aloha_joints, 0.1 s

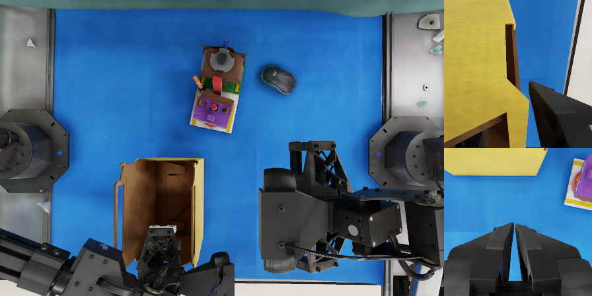R joints 10 -12 5 -3 68 9, -56 -80 314, -1 47 -88, 100 3 0, 0. L joints -27 13 -2 -7 78 -26, -209 100 169, -10 5 -99, -99 -1 10, 26. Camera 3 -3 722, 2 0 -100, 2 -100 0
[-0.471, 0.232, -0.034, -0.115, 1.363, -0.448, 0.41, 0.167, -0.204, 0.093, -0.061, 1.192, 0.151, 0.00]

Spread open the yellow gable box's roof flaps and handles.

[-0.466, 0.214, -0.097, -0.110, 1.452, -0.446, 0.47, 0.133, -0.088, -0.045, -0.035, 1.254, 0.122, 0.01]
